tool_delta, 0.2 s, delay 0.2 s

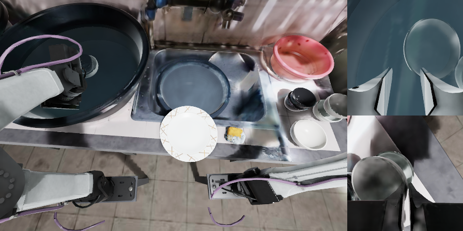R 673 446 208, 22 80 55, 74 23 -63, 6. L -390 468 261, -77 62 11, -10 -29 95, 45. Camera 752, 1 92 39, 100 -2 0

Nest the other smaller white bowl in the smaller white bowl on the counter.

R494502509502494503494 L498500516498498500501
